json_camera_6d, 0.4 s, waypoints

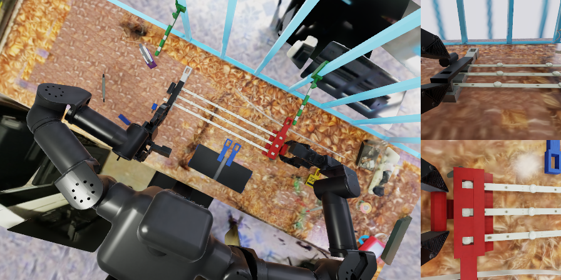R 354 48 983, -32 -17 93, 45 -89 -1, 56. L -204 -145 931, 40 -79 45, -22 40 89, 35. Camera 996, 0 2 -100
{"right": {"position": [0.354, 0.048, 0.983], "rotation": [-0.834, -0.418, -0.360, 0.453, -0.892, -0.013], "gripper": 0.056}, "left": {"position": [-0.204, -0.145, 0.931], "rotation": [0.889, 0.458, 0.010, -0.216, 0.399, 0.891], "gripper": 0.035}}

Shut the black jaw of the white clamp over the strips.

{"right": {"position": [0.354, 0.049, 0.983], "rotation": [-0.834, -0.417, -0.360, 0.451, -0.892, -0.013], "gripper": 0.014}, "left": {"position": [-0.214, -0.122, 0.900], "rotation": [0.888, 0.459, 0.008, -0.217, 0.404, 0.888], "gripper": 0.036}}
